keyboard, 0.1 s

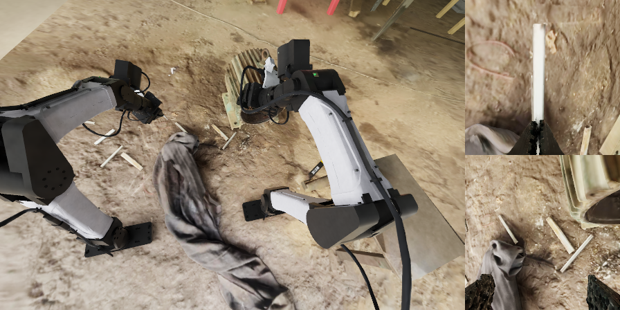R 89 388 376, -44 76 49, 89 44 11, 67. L -242 539 436, 23 87 43, 60 -48 64, 5. Camera 651, 9 90 44, 99 -10 0

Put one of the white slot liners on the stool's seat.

R> a10 f2 s1 j3 x1 L> d12 r8 s10 i2 e1 l4 x5
